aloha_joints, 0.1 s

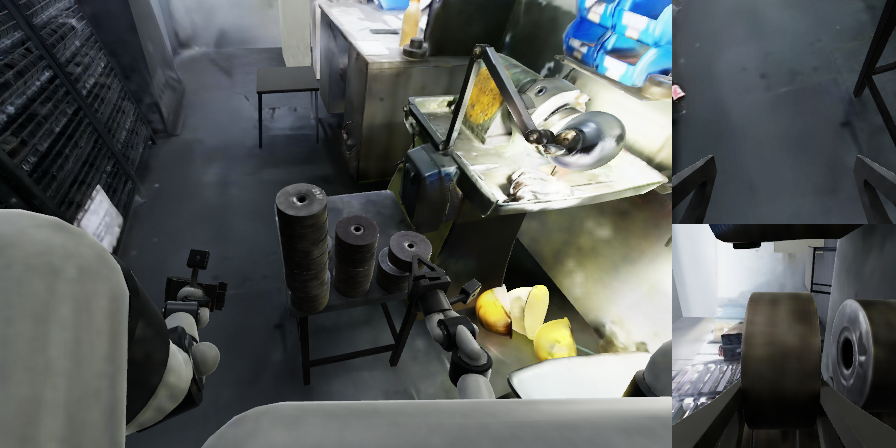R joints 29 -3 8 -102 77 21 -17, 541 -159 139, 99 17 -1, 0 -2 -100, 40. L joints -12 4 26 -41 -23 -1 -15, 577 361 -1, 75 10 -66, -2 -98 -18, 89. Torso joints 553. Base. Camera 64 58 723, 72 -5 -69, -3 -100 4
[-0.201, 0.062, 0.457, -0.715, -0.403, -0.021, -0.259, 0.99, 0.511, -0.048, 0.145, -1.787, 1.337, 0.372, -0.302, 0.45, 0.553, 0.000, 0.000, 0.000]

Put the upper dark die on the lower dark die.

[-0.201, 0.062, 0.457, -0.715, -0.403, -0.021, -0.259, 0.99, 0.582, -0.047, 0.138, -1.956, 1.372, 0.402, -0.205, 0.30, 0.553, 0.000, 0.000, 0.000]
